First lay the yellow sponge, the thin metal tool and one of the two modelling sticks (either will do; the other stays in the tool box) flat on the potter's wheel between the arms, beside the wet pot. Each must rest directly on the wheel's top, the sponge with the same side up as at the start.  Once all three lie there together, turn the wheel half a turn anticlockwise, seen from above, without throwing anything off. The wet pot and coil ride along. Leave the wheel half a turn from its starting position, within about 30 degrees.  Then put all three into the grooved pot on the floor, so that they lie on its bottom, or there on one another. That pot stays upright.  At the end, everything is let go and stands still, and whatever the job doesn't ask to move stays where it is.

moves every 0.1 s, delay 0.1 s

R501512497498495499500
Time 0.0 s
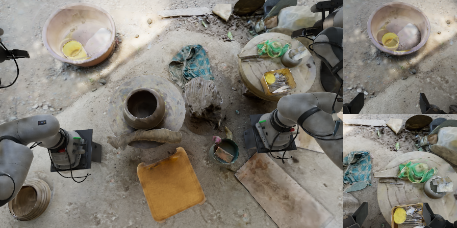C572 R654692412497588547599498511089e655642261 L321689384496588548600500510089e357641238

R502524495495490497500
R505547491492482495500
R506559489490477494500
R508570486488473494500
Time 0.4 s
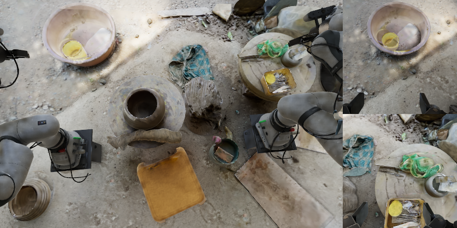C572 R656705409494592538595494530089e658639264 L321689384496588548600500510089e357641238

R509571486487472492500
R509572487487471492500
R508572487487471492500
R508566488488474493500
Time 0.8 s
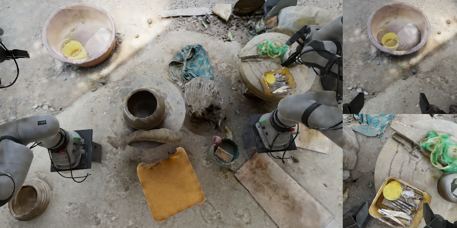C572 R659735402493599516573494568089e663628280 L321689384496588548600500510089e357641238

R508559490490477493500
R506541494493484496500
R504528496496490497500
R502509500499495499500
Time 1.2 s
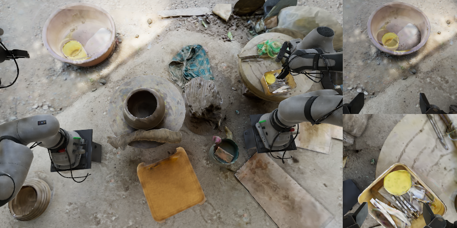C572 R661757397499600501550500587089e664617304 L321689384496588548600500510089e357641238

R501503500e505500503
hold
hold
hold
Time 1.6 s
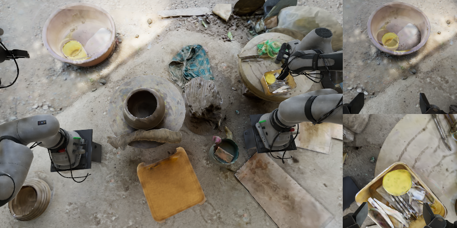C572 R662759397500600501547500588089e664616307 L321689384496588548600500510089e357641238

hold
R497511501499502500495
R495523502499503500495
R493534504500503500494
R494536505501503500500
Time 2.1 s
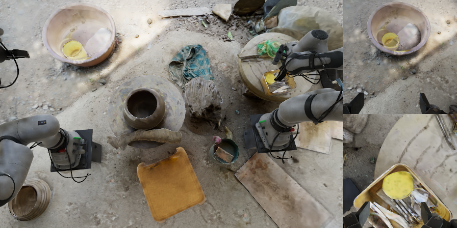C572 R661764397500600499550501587084e663615315 L321689384496588548600500510089e357641238

R497529503
R500523501
R501517501
R501515501
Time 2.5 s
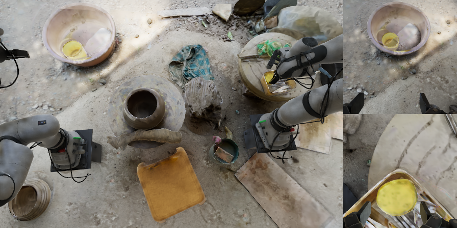C572 R659776398500600500551500586082e656615336 L321689384496588548600500510089e357641238

R501515501
R501515501
R501509501500500500460
R501504501500500500460
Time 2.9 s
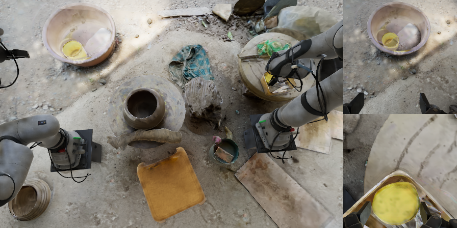C572 R659781398500600500551500586081e649616345 L321689384496588548600500510089e357641238

R501500501500500500460
R502500499500500500460
R501500499500500500460
R501500499500500500460
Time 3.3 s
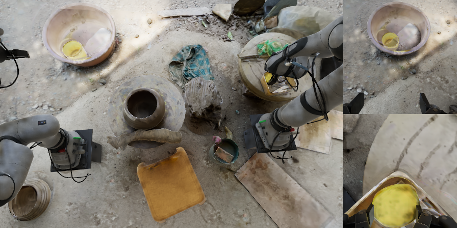C572 R659782398500600500551500586064e647617347 L321689384496588548600500510089e357641238

R501500499500500500460
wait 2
R500488500
R500476500
R500452499e561492411
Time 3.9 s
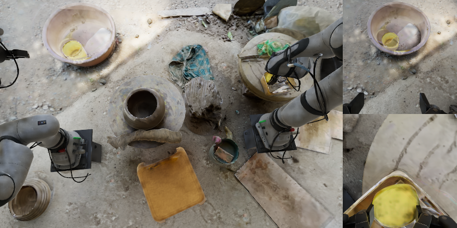C572 R660781399500600500551500586064e648616347 L321689384496588548600500510089e357641238

R502435498e561501383
R493424500500498498490e551513379
R481423500500497497490e537522397
R452453501500492498490e518514459
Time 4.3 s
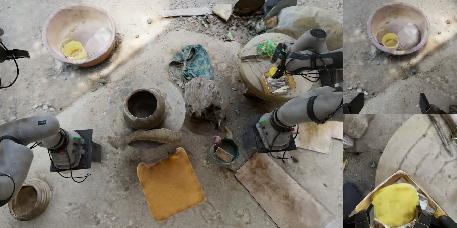C572 R656757399498600501549500587064e668617312 L321689384496588548600500510089e357641238

R434483504499488499490
R426499505498487499490
R429494506499488499490
R431491501500488500490
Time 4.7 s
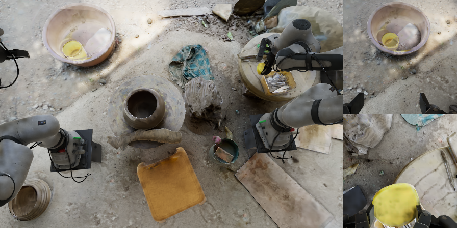C572 R630748400500600500533500594063e672618308 L321689384496588548600500510089e357641238

R430494494500488500490
R430495488499488500490
R432495485499488500490
R433494479499488500490
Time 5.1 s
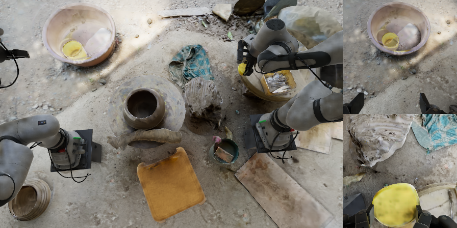C572 R601745396500600500514500599063e666615319 L321689384496588548600500510089e357641238

R435494474500489500490
R434494473499489500490
R434494475499488500490
R433495478499488500490
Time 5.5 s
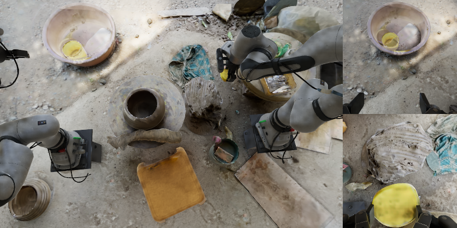C572 R574743385500600501496499600063e656614325 L321689384496588548600500510089e357641238

R433495479499488500490
R432495481499488499490
R431494484499487499490
R429495486499487499490
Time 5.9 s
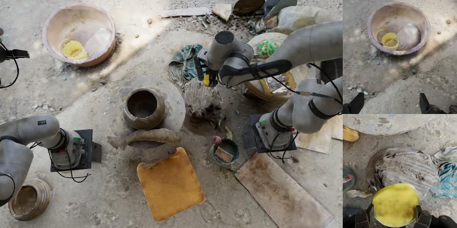C572 R546741377500600501477499597063e639614330 L321689384496588548600500510089e357641238

R430495487499488500490
R437495488499489500490
R443496489499490500490
R460497492499493499490
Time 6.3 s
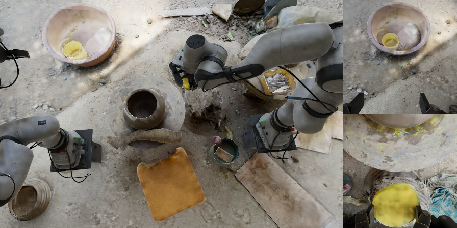C572 R519738372499600501460499592063e620618333 L321689384496588548600500510089e357641238

R472498494499496499490
R489499497
R496500497
R500501498
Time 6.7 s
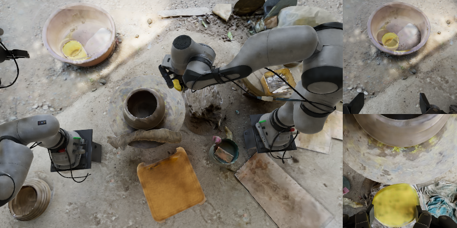C572 R509737370500600500456500590063e613622334 L321689384496588548600500510089e357641238

R500501498
R499501498
R499501498
hold
hold
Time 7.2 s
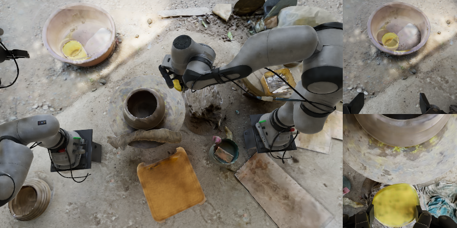C572 R510738370500600500456500590063e612622334 L321689384496588548600500510089e357641238

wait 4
R496510499
R492520499
R487537498
R484545498
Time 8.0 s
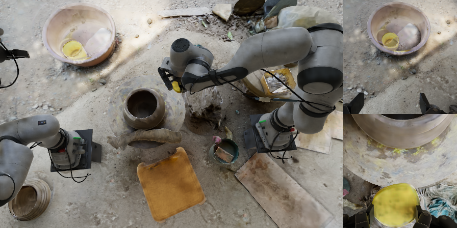C572 R508744369500600500455501590063e609624334 L321689384496588548600500510089e357641238

R488546498
R493542499
R498530500
R499523500
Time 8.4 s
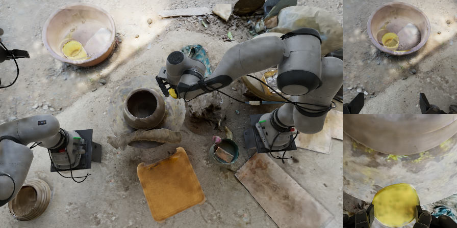C572 R504761368501600500455501590063e599630336 L321689384496588548600500510089e357641238

R500517500
R500516500
R500512500
R500509500
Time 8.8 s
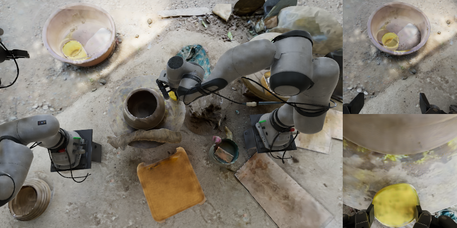C572 R504770368500600500456500590063e595634338 L321689384496588548600500510089e357641238

R500504500500500500524
R500501500500500500524
R500500500500500500524
R500500500500500500517
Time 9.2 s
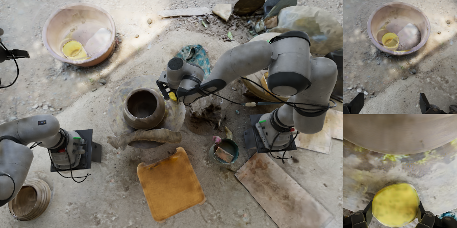C572 R504772368500600500456500590075e594635338 L321689384496588548600500510089e357641238

R500500500500500500508
hold
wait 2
R500487500
R500474500
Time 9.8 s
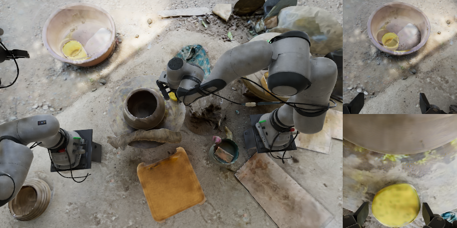C572 R504771368500600500456500590088e595634338 L321689384496588548600500510089e357641238

R511456505
R521449511500501500500
R545468524501504500489
R561490531501506499489
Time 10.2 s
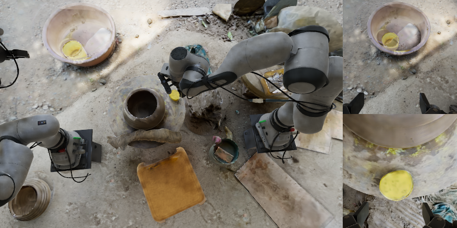C572 R509754372500600499457500590086e605627337 L321689384496588548600500510089e357641238

R569506535501506499484
R564503534500505501493
R563497532500505501486
R565499532500506500493
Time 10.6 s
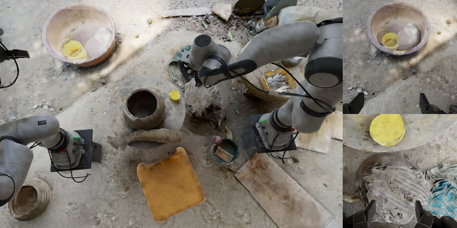C572 R535754386500600500466500594067e619620337 L321689384496588548600500510089e357641238

R564500532500506500487
R563500533501505500493
R564499533501505500487
R565500533500505500493
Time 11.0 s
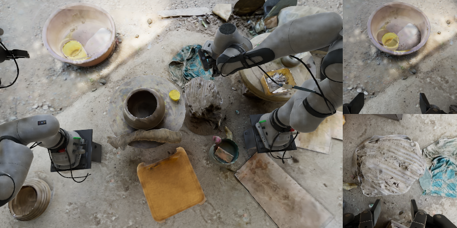C572 R562754401500600500474500597053e631616338 L321689384496588548600500510089e357641238

R564501533500505500488
R563501534500506500493
R563502532500506500490
R563503532500505500495
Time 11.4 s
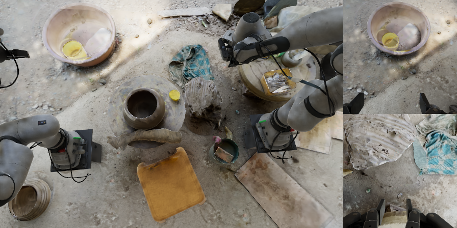C572 R589754415500600500483500599038e640615338 L321689384496588548600500510089e357641238

R563506533501505500500
R562509533500505500500
R562512533500506500500
R561511535500506500500
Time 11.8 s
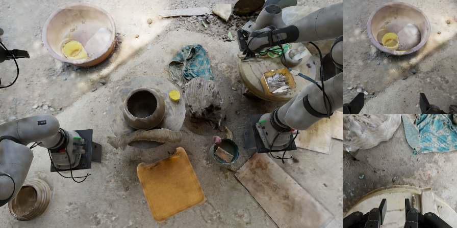C572 R616757429500600500492500600034e643615342 L321689384496588548600500510089e357641238

R554514531500505500500
R547517526500504500500
R524523515
R507526505
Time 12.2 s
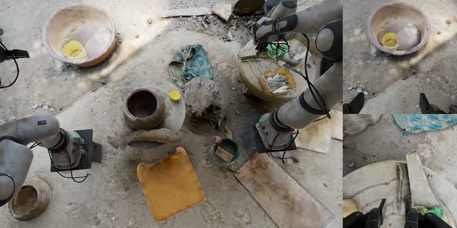C572 R638763441500600500499500600034e638619352 L321689384496588548600500510089e357641238

R495516499
R498505501
R502497501
R500497499e507499499
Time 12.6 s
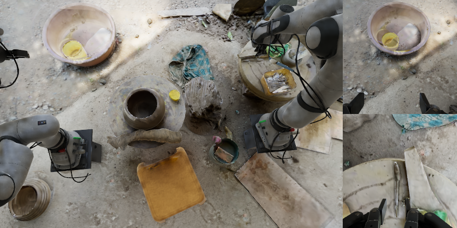C572 R638768442500600501499499600034e635621357 L321689384496588548600500510089e357641238

R500500499e505499500
hold
hold
hold
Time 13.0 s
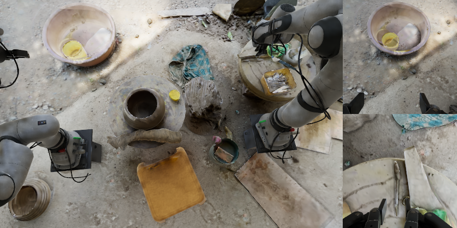C572 R638768442500600500499500600034e636621357 L321689384496588548600500510089e357641238

hold
hold
hold
hold
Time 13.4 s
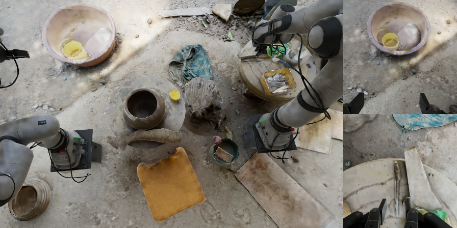C572 R638768442500600500499500600034e636621357 L321689384496588548600500510089e357641238

hold
hold
R501512499500499500495
R502524498499499500495
R502534499500499500493
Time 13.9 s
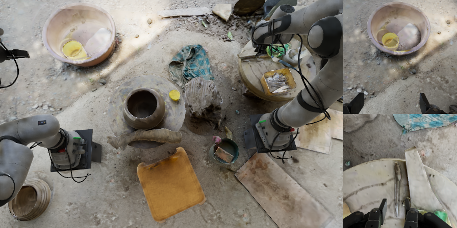C572 R638770441500600500498500600031e636622358 L321689384496588548600500510089e357641238

R501534502
R499529502
R500526501
R500519502
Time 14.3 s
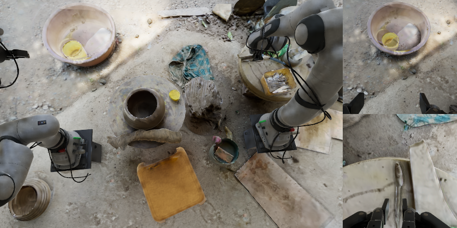C572 R639784440500600500498500600026e631628367 L321689384496588548600500510089e357641238

R499513502
R499509502
R500509502
R500507501500500500474
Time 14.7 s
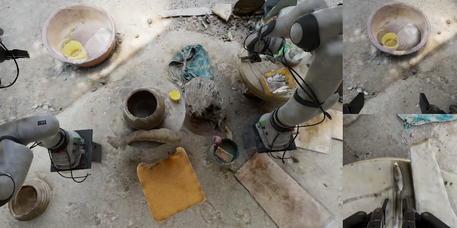C572 R638789441500600500498500600026e630631371 L321689384496588548600500510089e357641238

R500504501500500500474
R499501501500500500477
R500501500499500500486
R500501500499500500487
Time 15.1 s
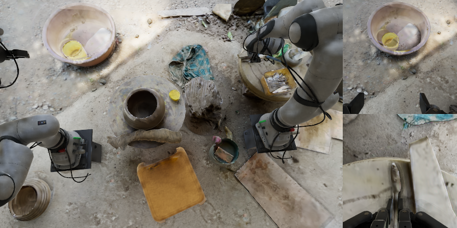C572 R638790441500600500498500600014e630632372 L321689384496588548600500510089e357641238

R500501500500500500487
hold
hold
hold
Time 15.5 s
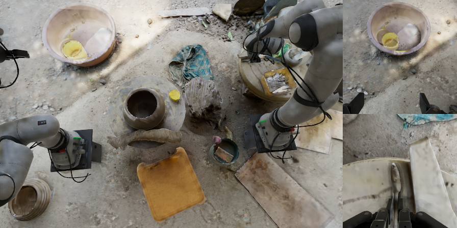C572 R638790441500600500498500600014e630632372 L321689384496588548600500510089e357641238

R500489500
R500477500
R499454499
R500440498
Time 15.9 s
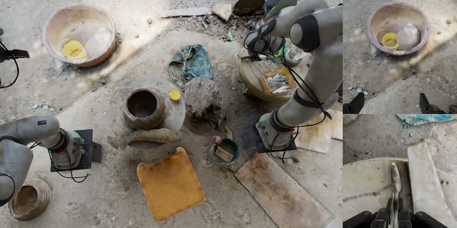C572 R638784442500600501497499600014e631629368 L321689384496588548600500510089e357641238

R486436492
R473441488499502500490
R450464482499504499490
R441483480500505499490
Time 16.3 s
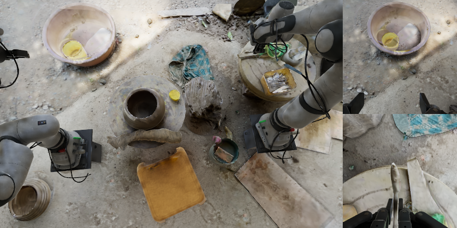C572 R629760439499600500499500600014e638618350 L321689384496588548600500510089e357641238

R435497479500505499490
R434497480500505500490
R437494482500505500490
R436494481500506500490
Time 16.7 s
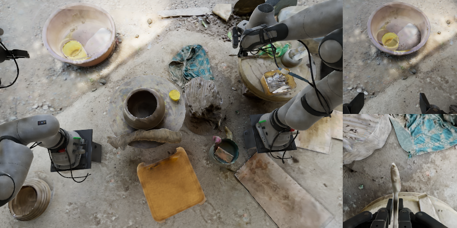C572 R602758430500600500506500600014e636617345 L321689384496588548600500510089e357641238

R435495480500506499490
R435496481500505499490
R435496482500505500490
R435496482500505500490
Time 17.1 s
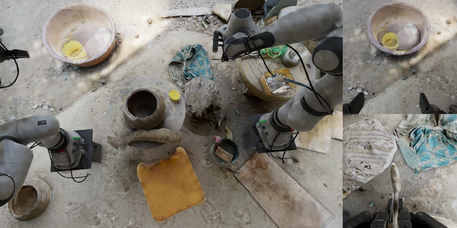C572 R574756421500600500513500599014e628618344 L321689384496588548600500510089e357641238

R436496482500505500490
R435495483500506500490
R435495483500506500490
R435495483500505499490e475513507
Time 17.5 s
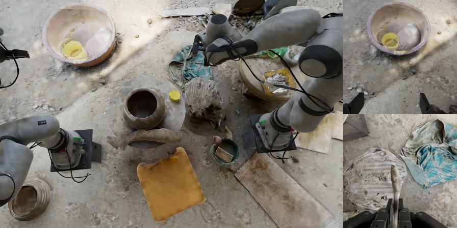C572 R547755413500600500521500598014e618622345 L321689384496588548600500510089e357641238

R434495482500505499490e474515508
R435494484500506499490
R436494484500506500490
R434494482500505500490
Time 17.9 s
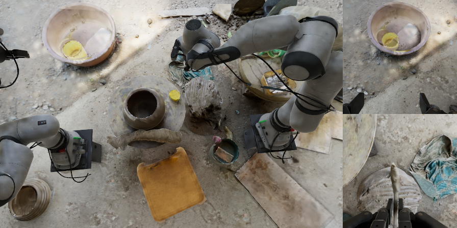C572 R519754404500600500528500596014e606629346 L321689384496588548600500510089e357641238

R434495483500505500490
R434494485500505499490
R436496485500505499490
R439497485500505499490
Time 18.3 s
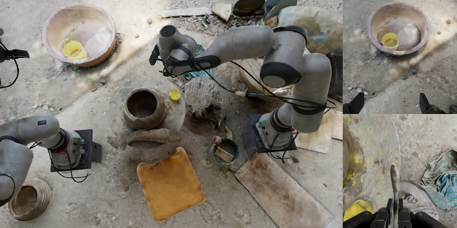C572 R491753395500600500534500594014e592640347 L321689384496588548600500510089e357641238

R460516492500504500490
R480532498
R497536504
R498526503
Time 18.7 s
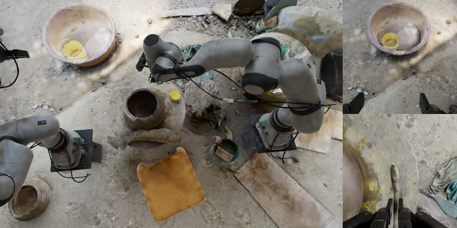C572 R477763391501600500538500592014e581654347 L321689384496588548600500510089e357641238

R499515501
R500514502
R500511503
R499507503
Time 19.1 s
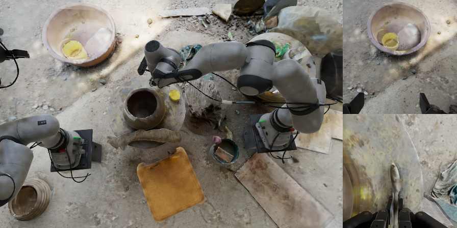C572 R477772391500600500538500592014e579658348 L321689384496588548600500510089e357641238

R499500502500500500517
R499498502500500500517
R500497502500500500517
R500497502501501500508
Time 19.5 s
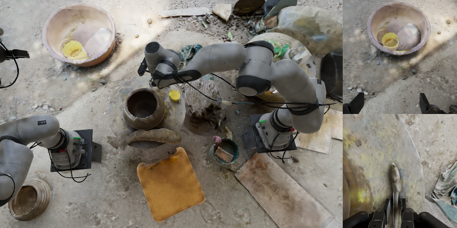C572 R477774391500600500538500593026e578659348 L321689384496588548600500510089e357641238

R500497502
R500497502e503498504
R501499501e502499505
hold
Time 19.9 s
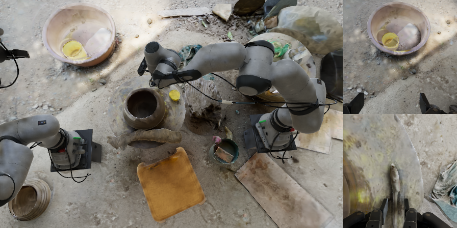C572 R477773391500600500539500592031e579659349 L321689384496588548600500510089e357641238

hold
hold
R500486500
R500474502
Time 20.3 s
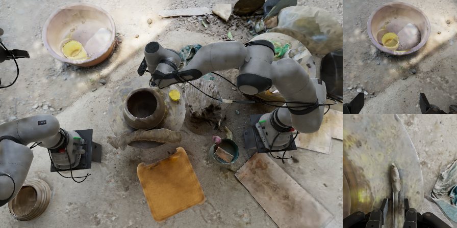C572 R477772391500600500539500592031e580658349 L321689384496588548600500510089e357641238

R511455500499502500500
R521448499499505499500
R548467498500515499500
R566489497500522499500
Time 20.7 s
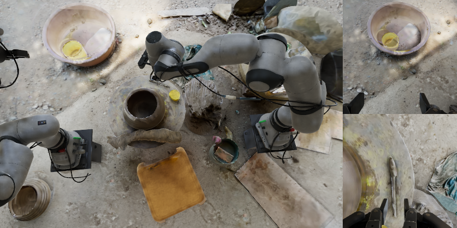C572 R483755392501600500546500589031e586647347 L321689384496588548600500510089e357641238

R577507496500524499500
R574503497500524500500
R571497497501523499505
R572499496501523499505
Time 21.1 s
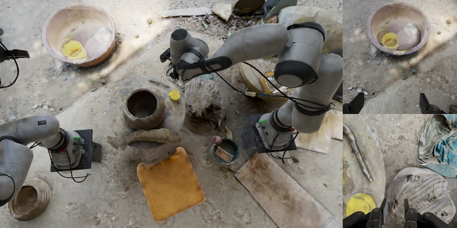C572 R513754392503600499574499567031e603629342 L321689384496588548600500510089e357641238

R572501498501523499505
R572500502501523499500
R572499505500523499500
R572499506500523499500
